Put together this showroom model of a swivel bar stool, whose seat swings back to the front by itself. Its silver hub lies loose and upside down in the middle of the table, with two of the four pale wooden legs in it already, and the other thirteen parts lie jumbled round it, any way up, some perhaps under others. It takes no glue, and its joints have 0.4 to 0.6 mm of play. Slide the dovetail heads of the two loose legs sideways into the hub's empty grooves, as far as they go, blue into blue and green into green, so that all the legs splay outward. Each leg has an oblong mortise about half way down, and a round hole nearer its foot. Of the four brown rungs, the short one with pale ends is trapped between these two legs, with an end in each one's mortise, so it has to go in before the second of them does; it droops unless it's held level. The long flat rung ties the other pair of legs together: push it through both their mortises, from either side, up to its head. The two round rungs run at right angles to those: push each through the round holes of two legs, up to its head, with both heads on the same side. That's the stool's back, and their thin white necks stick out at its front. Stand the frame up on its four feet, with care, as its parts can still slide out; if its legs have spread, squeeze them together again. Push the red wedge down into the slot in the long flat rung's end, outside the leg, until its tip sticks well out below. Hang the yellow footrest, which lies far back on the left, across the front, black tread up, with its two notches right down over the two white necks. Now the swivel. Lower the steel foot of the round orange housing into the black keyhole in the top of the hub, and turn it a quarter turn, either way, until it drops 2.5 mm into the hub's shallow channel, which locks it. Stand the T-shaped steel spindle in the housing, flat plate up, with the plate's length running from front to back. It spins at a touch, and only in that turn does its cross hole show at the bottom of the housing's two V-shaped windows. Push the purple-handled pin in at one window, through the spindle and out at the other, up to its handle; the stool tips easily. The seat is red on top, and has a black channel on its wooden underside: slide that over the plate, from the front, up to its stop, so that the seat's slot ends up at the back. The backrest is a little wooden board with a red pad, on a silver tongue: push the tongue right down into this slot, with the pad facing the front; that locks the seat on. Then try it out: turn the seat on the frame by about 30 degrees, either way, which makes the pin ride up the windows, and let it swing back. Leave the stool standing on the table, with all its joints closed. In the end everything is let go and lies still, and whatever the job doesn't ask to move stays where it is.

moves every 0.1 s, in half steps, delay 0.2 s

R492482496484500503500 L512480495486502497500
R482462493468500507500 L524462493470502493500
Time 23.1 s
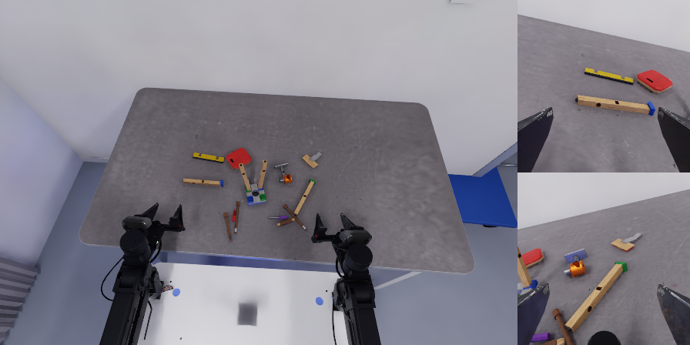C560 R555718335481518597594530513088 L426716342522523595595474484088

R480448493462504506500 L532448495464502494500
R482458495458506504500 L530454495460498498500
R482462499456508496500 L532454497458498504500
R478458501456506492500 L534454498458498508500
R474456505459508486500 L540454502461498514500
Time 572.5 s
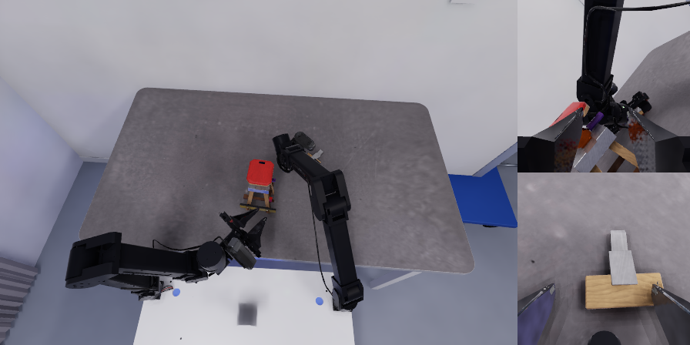C560 R550745408558564551567499425078 L501693325566495575558567453037

R488486491502500498500
R471470483504500498500
R465460480
R461448486508498498500
R480452499512500497500
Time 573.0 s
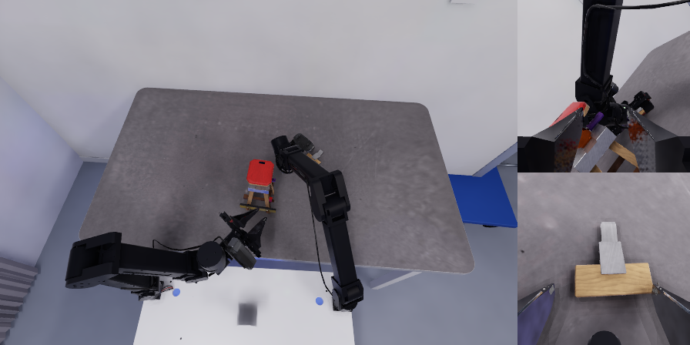C560 R548745403559566548566495425079 L501693325566495575558567453037

R494464508512502497500
R501470512512502497500
R501472512512502497500
R501472514512502497500
R501470516512502497500
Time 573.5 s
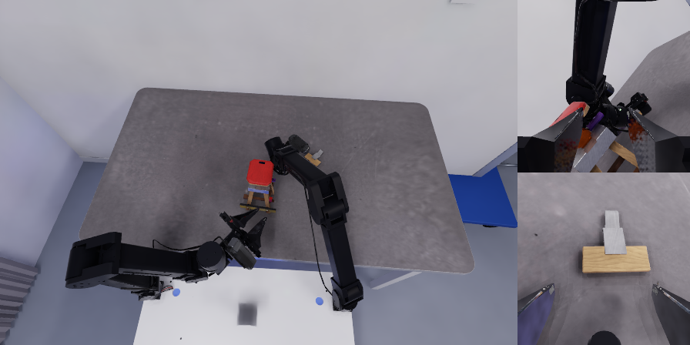C560 R545743401558566548567495426079 L501693325566495575558567453037

R499474512510500498500
R498484508506500498500
R500494504
hold
hold
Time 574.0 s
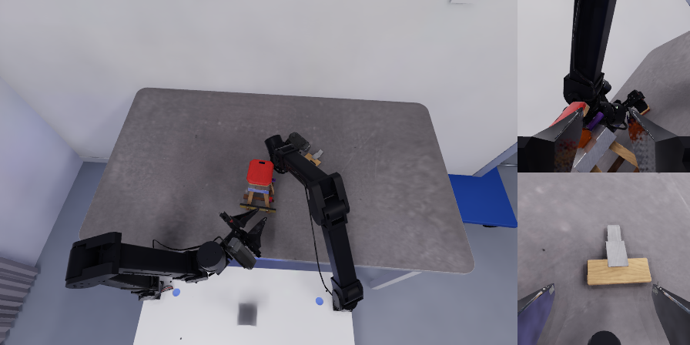C560 R545739403559563551566498425079 L501693325566495575558567453037

hold
R516494507496500504464 L514506505492514498506
R531486517494500510464 L527514513482528497506
R539484524485496519464 L533520511474536495500
R537480528477492523482 L530524505472538495500
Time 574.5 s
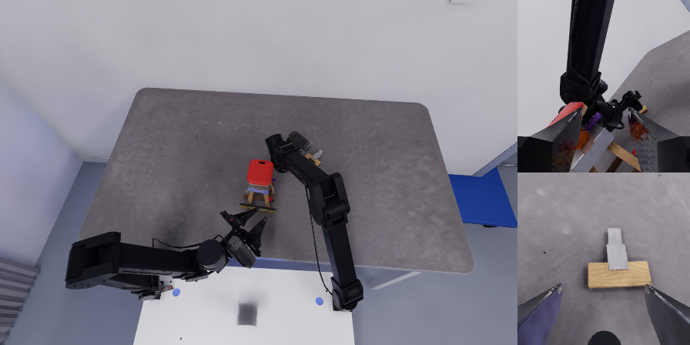C560 R546738404559563550566498425058 L502693327569497572556566449040

R531486523473490527492 L522526501468536495500
R531500513469488529500 L518524499466534496500
R530524509473488527500 L512522497464530496500
R531540511479490521500 L508522496464528498500
R514534507487494513500 L504522494462528498500
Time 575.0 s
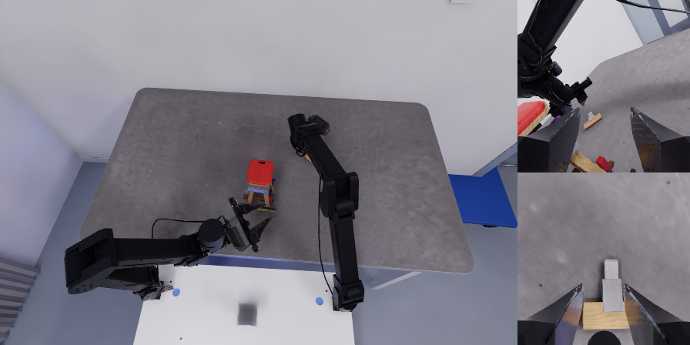C560 R557733411541582540570500428033 L506699329586510550540547421042

R498518500492496506500 L500520492462528498500
R488502499498496504500 L493516488460526498500
R490502500 L491514486460524498500
R492504500 L489512486460524498500
R494502500 L485510487458522500500
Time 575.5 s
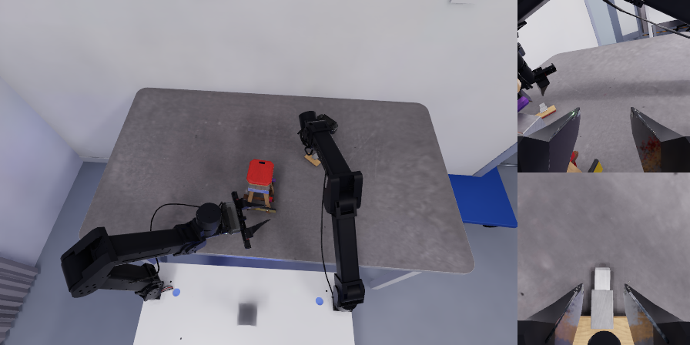C560 R560737411537586536571499429033 L505703329593520530526523406042

R494502500 L483506483458522500500
L479504483458522498500
L479502483460520498500
L481498483464518498500
L485496485472514499500
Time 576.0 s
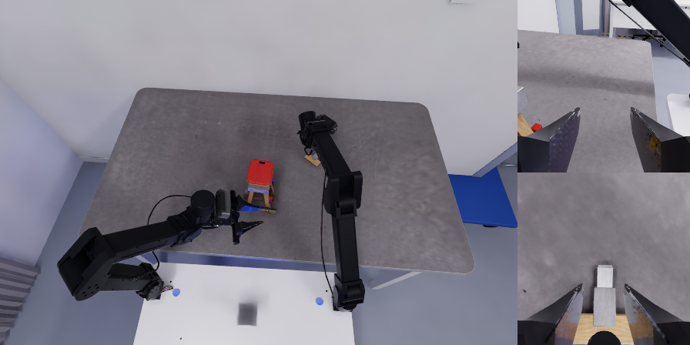C560 R559738411536586536571500430033 L500705327597524507510488401042

L487494487478512499500
L487494489480510499500
L487494489480510499500
L487492489480510499500
L490492492484508499500
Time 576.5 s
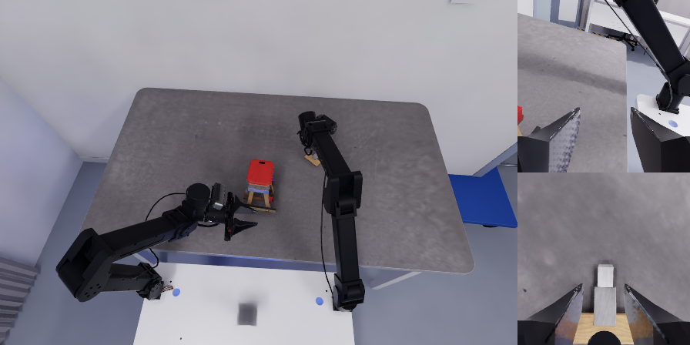C560 R559738411536586536571500430033 L496704325597524496503471404042

L496496494492504498500
L500496496
L500496496
L500498496
L502498496
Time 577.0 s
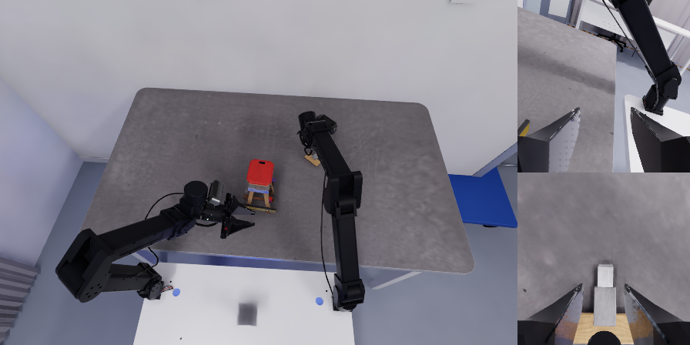C560 R559738411536586536571500430033 L495703324597523491500463407042

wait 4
R506512504
R510522508
R508522508498498498500
R510524508
R510522508
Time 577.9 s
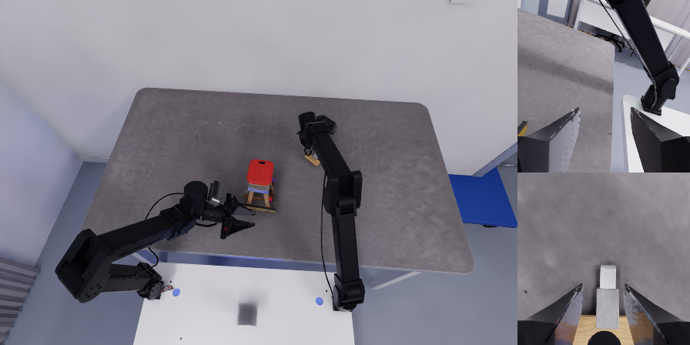C560 R559739412535586537572500430033 L495703323597522491499463407042

R510518508
R510514508
R508516506
R508518506
R508518506
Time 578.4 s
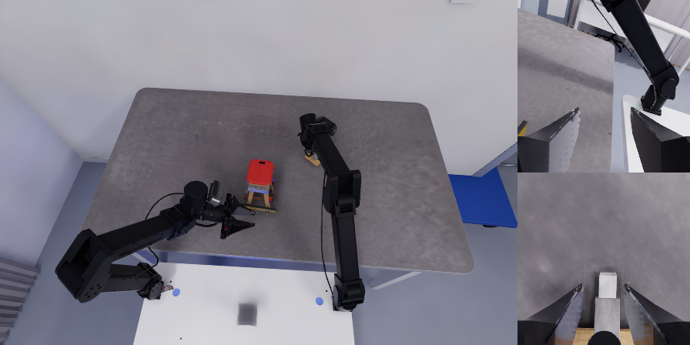C560 R561743413536586536572499431033 L495703323597522491499463407042

R506514504500500500467
R506506502500500500467
R504504500500500500482
R504504500
hold
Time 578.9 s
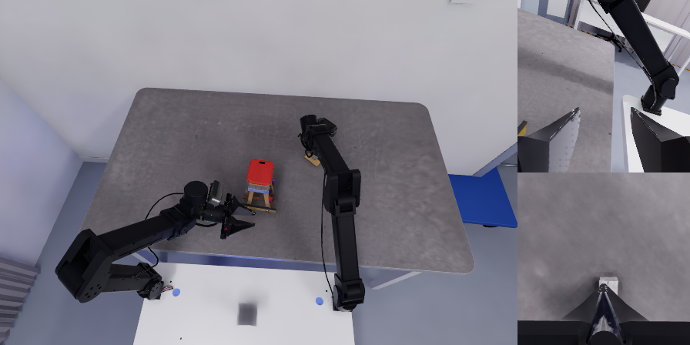C560 R561745414536586536572499431000 L495703323597522491499463407042

hold
hold
hold
hold
hold
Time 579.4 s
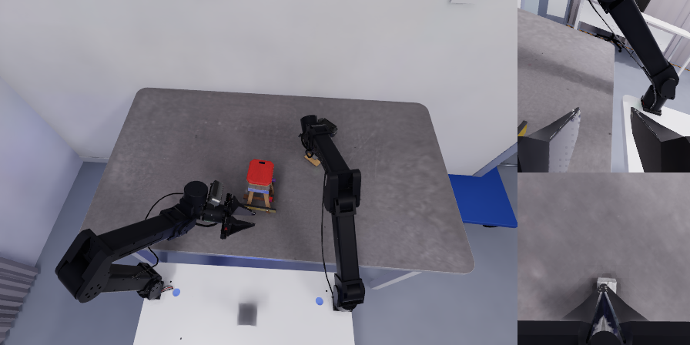C560 R562746414536586536572499431000 L495703323597522491499463407042

R500500500500500500531
R500500500500500500531
R500500500500500500522
R500500500500500500505
hold
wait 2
